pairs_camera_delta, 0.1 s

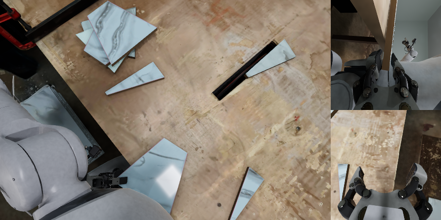R 483 366 527, 51 -46 73, 77 61 -15, 121. L -138 231 707, 98 -2 20, 19 -24 -95, 22. Camera 753, 2 -23 -97

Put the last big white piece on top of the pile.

L: position x=+1 y=-4 z=-14 rotation rx=+0.4 ry=+3.1 rz=-1.1 grip=-22
